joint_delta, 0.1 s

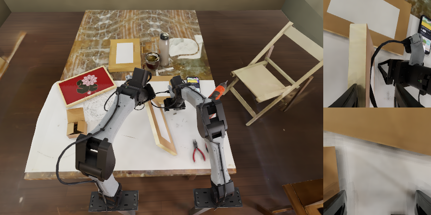R joints 17 135 107 -48 -11 6, 478 -49 22, 17 25 -95, 23 -95 -21, 69. L joints -19 96 87 -43 0 -41, 422 80 224, 58 -21 -79, 24 -88 41, 37. Camera -128 40 929, 56 -3 -83, -3 -100 2

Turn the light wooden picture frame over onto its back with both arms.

R454465480476368469501 L452560543470462479499
